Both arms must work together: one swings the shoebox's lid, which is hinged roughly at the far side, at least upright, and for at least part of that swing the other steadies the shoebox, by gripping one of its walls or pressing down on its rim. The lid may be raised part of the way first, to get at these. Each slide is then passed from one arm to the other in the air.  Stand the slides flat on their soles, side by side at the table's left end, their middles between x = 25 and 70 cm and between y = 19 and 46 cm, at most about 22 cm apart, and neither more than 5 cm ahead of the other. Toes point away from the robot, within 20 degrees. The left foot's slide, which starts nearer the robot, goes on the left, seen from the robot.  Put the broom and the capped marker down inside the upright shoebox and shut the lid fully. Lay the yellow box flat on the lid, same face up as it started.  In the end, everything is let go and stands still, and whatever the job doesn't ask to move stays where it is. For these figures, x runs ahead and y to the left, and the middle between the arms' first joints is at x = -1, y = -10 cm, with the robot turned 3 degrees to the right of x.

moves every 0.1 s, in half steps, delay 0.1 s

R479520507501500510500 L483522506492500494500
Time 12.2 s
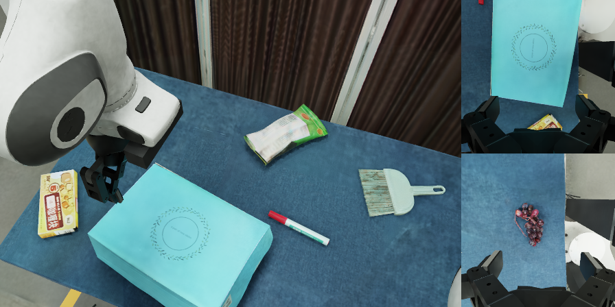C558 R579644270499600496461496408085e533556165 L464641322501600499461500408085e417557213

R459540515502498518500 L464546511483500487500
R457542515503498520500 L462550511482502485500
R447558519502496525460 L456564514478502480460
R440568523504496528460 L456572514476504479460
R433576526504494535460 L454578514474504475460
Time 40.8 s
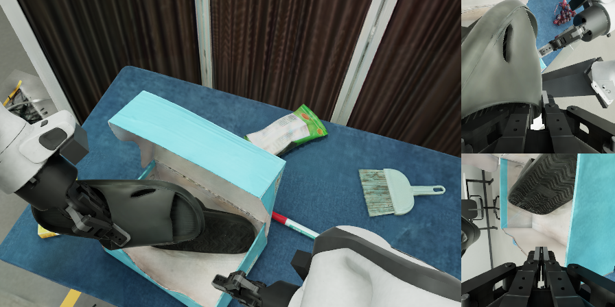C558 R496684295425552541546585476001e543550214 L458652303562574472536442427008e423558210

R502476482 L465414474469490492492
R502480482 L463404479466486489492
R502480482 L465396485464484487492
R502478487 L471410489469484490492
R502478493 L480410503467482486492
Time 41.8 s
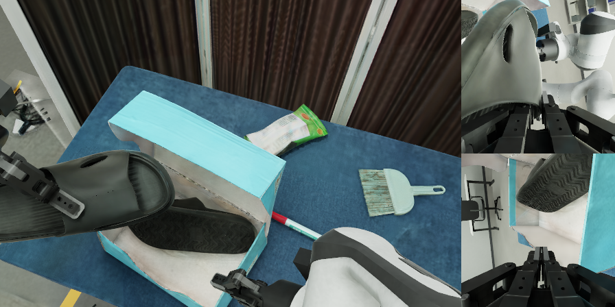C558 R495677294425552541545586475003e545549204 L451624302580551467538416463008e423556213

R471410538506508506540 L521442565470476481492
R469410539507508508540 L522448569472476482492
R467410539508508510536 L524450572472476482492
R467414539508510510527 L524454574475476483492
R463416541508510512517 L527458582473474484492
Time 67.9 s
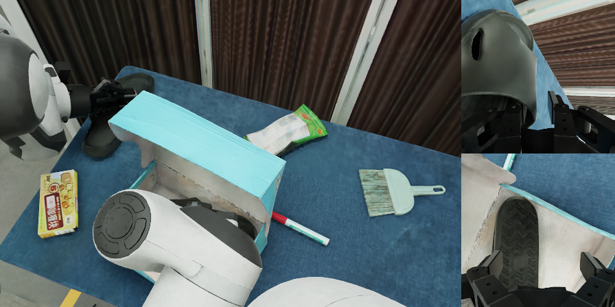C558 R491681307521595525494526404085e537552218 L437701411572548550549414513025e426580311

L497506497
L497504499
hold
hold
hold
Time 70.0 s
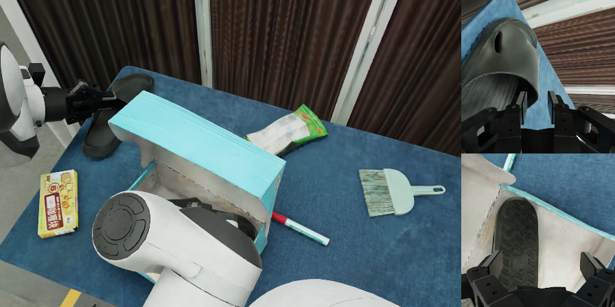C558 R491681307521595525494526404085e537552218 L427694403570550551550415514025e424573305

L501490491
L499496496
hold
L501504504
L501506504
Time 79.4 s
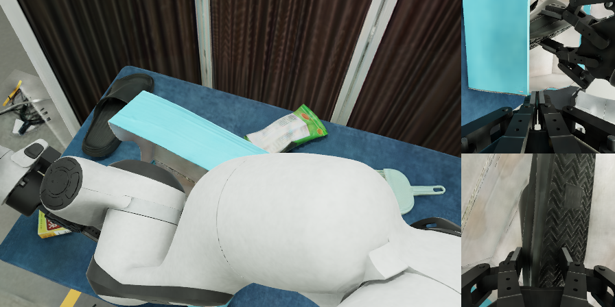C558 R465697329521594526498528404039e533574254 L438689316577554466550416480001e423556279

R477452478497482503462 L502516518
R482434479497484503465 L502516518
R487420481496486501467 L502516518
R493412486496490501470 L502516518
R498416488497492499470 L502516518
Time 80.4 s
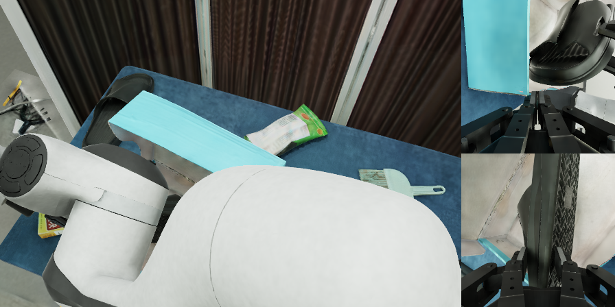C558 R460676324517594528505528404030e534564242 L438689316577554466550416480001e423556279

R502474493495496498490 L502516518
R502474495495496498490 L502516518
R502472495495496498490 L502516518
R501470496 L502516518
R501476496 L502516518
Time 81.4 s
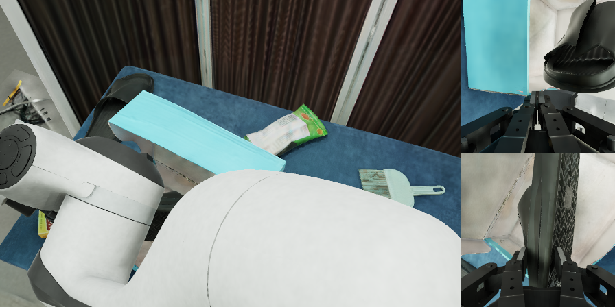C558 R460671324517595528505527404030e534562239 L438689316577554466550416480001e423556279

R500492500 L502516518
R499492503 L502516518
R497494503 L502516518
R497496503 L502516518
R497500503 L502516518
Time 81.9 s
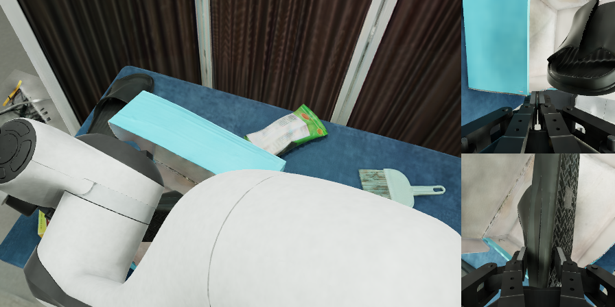C558 R460670323517595526507526404030e534561239 L438689316577554466550416480001e423556279

L502516518
L502516518
L502516518
L502516518
L502516518
L502516518
L502516518
L502516518
L502516518
R500478489499500503490 L500500519
R503452480498498505490 L498484520
R510434469491496516490 L482462528503500497499
R521422463485492524490 L467442533
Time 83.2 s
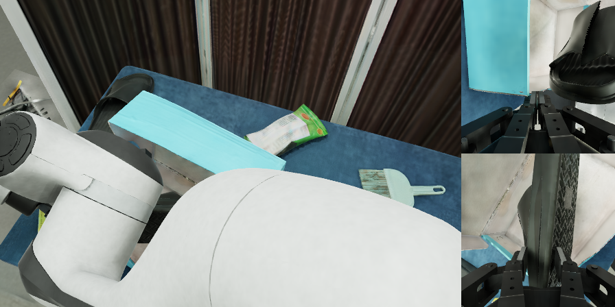C558 R459668322515596523506523403030e535560237 L438689317577554466550416479001e423556279

R531426461481490530490 L469414526511510490499
R539438461480490533490 L474394516518518485499
R536462470489492523490 L483408506517516488499
R537466468489492523490 L494402500522520486499
R537464459484490527490 L502398493527526482499
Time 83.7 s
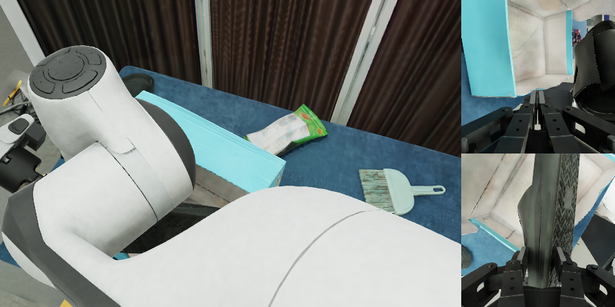C558 R461655316494600506508506401029e538554225 L434678323577553466544416468001e423554275

R544452450478488529490 L509390488532530478526
R557440446475486526490 L512384487536534477526
R568428440474484522490 L520384484538534476522
R573420436474480522490 L526386482540534475514
R581408435473476520490 L533392480539534473506
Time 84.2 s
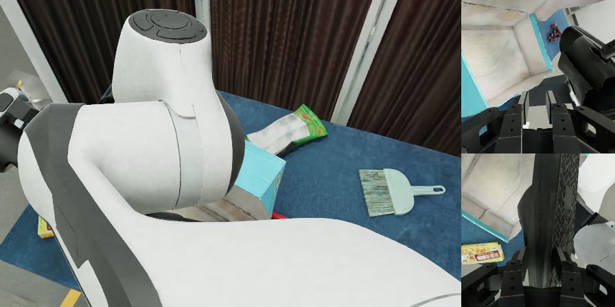C558 R466644306473595484519489402029e536551214 L436661323578550463525421444024e423551264

R587398433473474520490 L538396476539534473500
R586406442478474516490 L540410475534530475500
R579416453484474514490 L541422477530526477500
R573428459488476513490 L539430480526522478500
R553450470492484507490 L532446482517514483500
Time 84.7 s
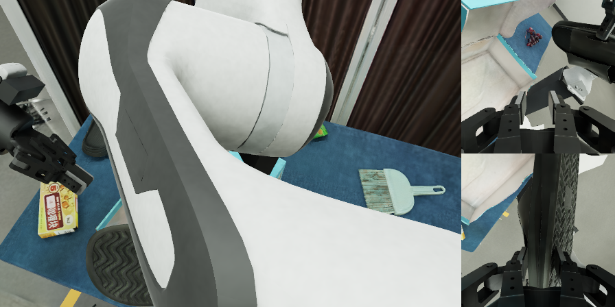C558 R480627294467586462539476411029e534550206 L443646321578548459502434425027e424549254

R555454474496482506490 L536448483517514481500
R563450473496478508490 L545446482520514478500
R573444472498474507490 L553442481521516476500
R588442479500470506490 L565438479524518472500
R595442486504466505490 L572438475525520470500
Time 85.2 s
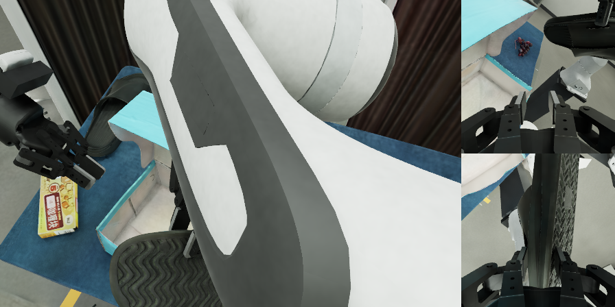C558 R491616289468581451557476422029e535550205 L451638321579544457485446417027e424549249

R586452491506470504490 L565446475522518473500
R584458498508470506490 L574448474522520471500
R584462502511466507490 L580450474521520469500
R575470503508470506490 L574456474518518472500
R574474510510472505490 L579460476517520471500
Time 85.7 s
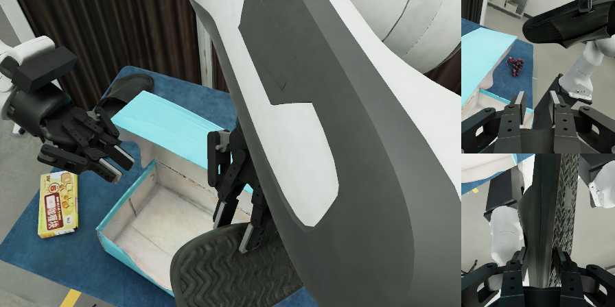C558 R505607288473582449575484436029e537549206 L465631319579538453467463413027e425549247

R573478514511472507490 L583462477519520470500
R568482518511472507490 L579464478517520471500
R567484523510472509490 L584466481515520471500
R569486526510472511490 L588470484515520471500
R568488529510472511490 L590474489515520471500
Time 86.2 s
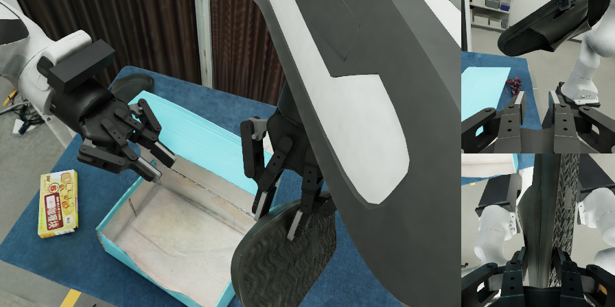C558 R514604290477583450586493449029e539549207 L479626317579533448452478415027e426549248

R566490532512474511490 L594480494513522472500
R565492534513474512490 L594484501513522472500
R563494535513474512490 L594486509514522474500
R550496527509482507490 L572490513510516480500
R549498529509482507490 L572492517509516482500
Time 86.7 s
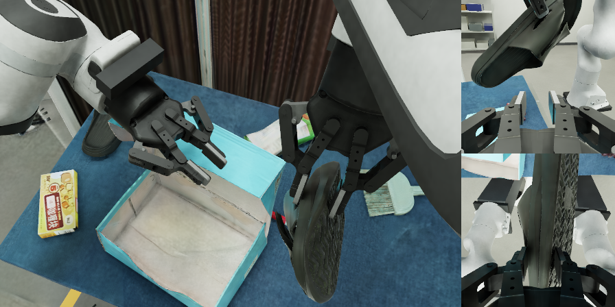C558 R524602295477585452594506465029e542550210 L496623315576525440439495421027e429549252

R547500532510482509490 L576492517510518481500
R553500536511478513490 L588490520512520479500
R547500532510484509490 L574492516509518482500
R549502538510484511490 L579494519509518482500
R550504540510482511490 L577496519509518482500
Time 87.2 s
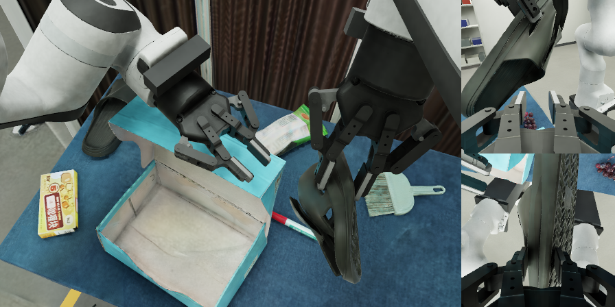C558 R531602300475585454596517479029e545550214 L512623316571522433430508429027e435550262

R549504542512482511490 L575494520509518482500
R546504539512484509490 L566494519507516485500
R544504540512484509490 L555492519505512485500
R541506538512486509490 L544492516504510488500
R539506537511488507490 L535490515503508490500
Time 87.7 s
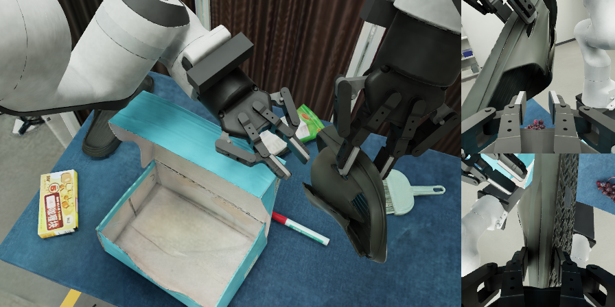C558 R537603305473585455596526491029e548551218 L523623318566520428425517436027e440552269

R537504533510490505490 L528490513501506491500
R534504530510492505490 L523488511501506491500
R528504526509494501490 L516488509500504494500
R526504525507494502490 L511488507498504494500
R526504525506494500490 L506488506
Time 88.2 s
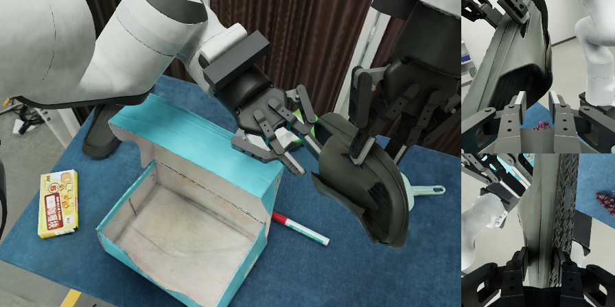C558 R541603309470585456594533500029e551553222 L528623319565520426424520439027e442553272

R528504524507494502490 L504488505
R527504522506496500490 L501488504
R523502517506498498490 L501486502
R519502512 L501488502
R516500509505502496490 L498490501
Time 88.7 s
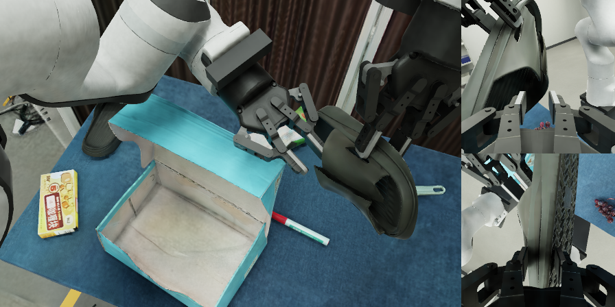C558 R542603311469585457593536504029e553553224 L528623319564519426424521439027e443554273

R515500507504502494490 L498494501
R515502507504502494490
R513502506503502497490
R508502506
R506502504
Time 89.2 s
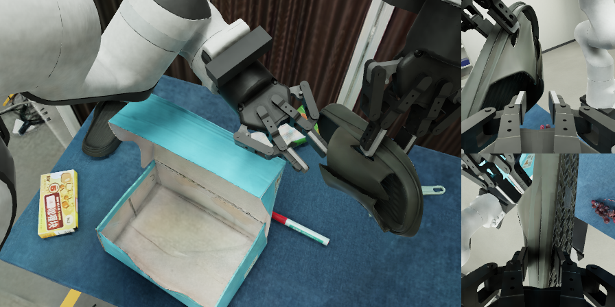C558 R544603312470586458594535504029e553554224 L528622320564518425423521439027e443554274

hold
hold
hold
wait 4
L503506497504496492500
L507512495505492485500
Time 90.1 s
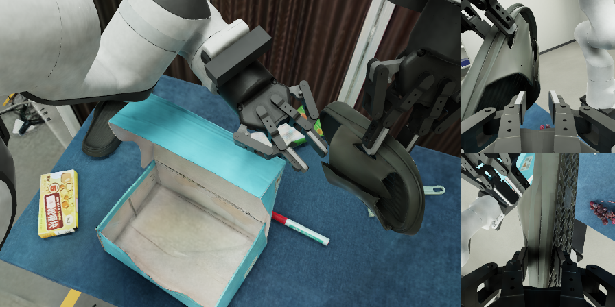C558 R545603312470586459594534504029e553554224 L528622320564517425424522439027e443554274

L512520492507488478500
L512528487509486478500
L514530486510484480500
L511526490508486487500
L511522490508488487500
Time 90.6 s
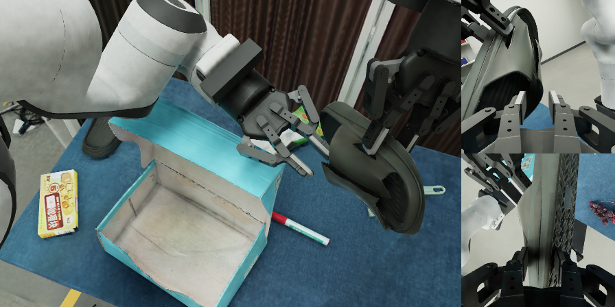C558 R545603312470586459594534504029e553554224 L530623319569510429430534437027e443554274

L509520490508488487500
L509520490508486487500
L507522491507488491500
L507522491507488491500
L506516494505490496500
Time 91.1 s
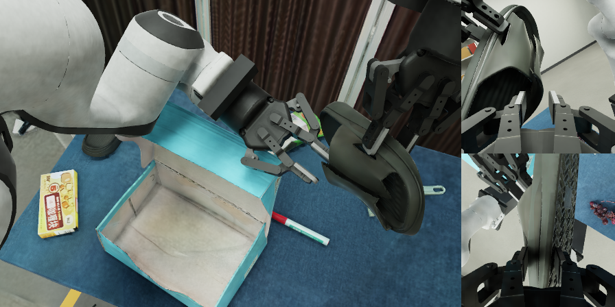C558 R545603312470586459594534504029e553554224 L532626318573505432437542435027e443554274

L504514494504492501500
L502512495505494502500
L501510497505494502500
L501510497503494503500
L501510497503494503500
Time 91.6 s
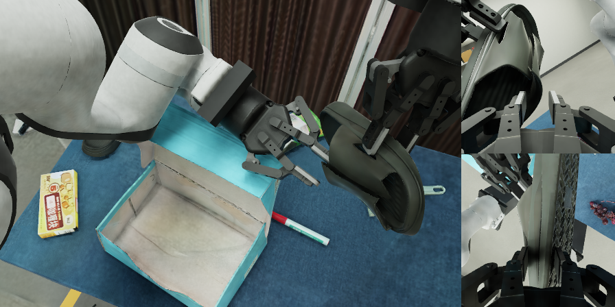C558 R545603312470586459594534504029e553554224 L532627318575504434439544434027e443554273

L501506496503496503500
L500502494
L500498494
L499496496
L499496498
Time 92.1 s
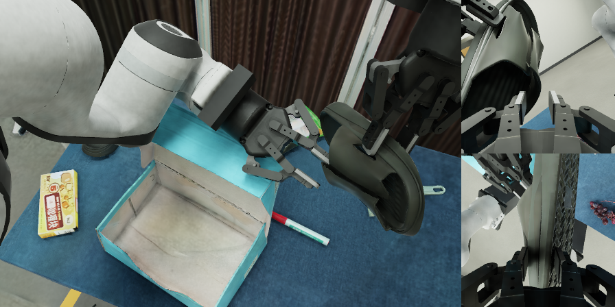C558 R545604312470586458594534504029e553554224 L532628317576506435440544434027e443553272

hold
hold
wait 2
L506502494
L512500487
L519498481
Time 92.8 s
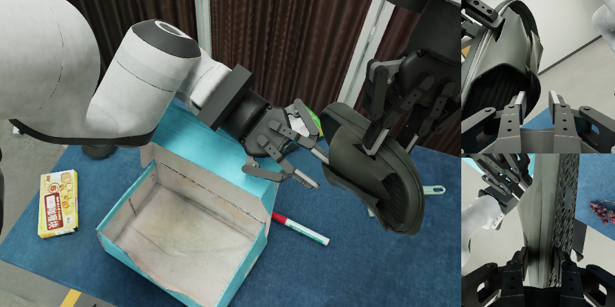C558 R545604312470586458594534504029e553554224 L532627317576506435440544434027e442553271

L524496477
L521494476
L518494479
L514494480
L513494483
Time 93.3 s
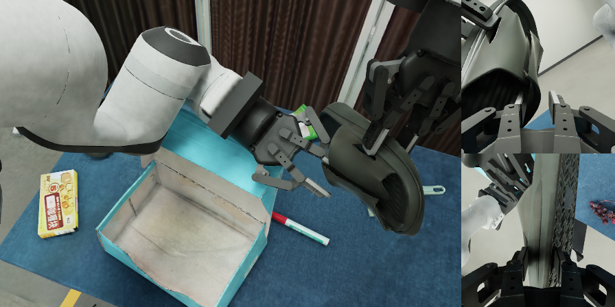C558 R545604312470586458594534504029e553554224 L536627313576506435440545434027e443553270

L513494483
L513494483
L511494488
L506494492
L503494497
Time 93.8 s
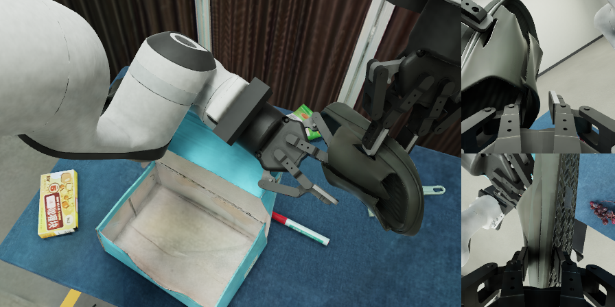C558 R545604312470586458594534504029e553554224 L538627310576506435440545434027e443552268

L501496497
L501496497
L501496497
L502496499
L502496499498500501473
L502498499498500501473
L502500499498500501477
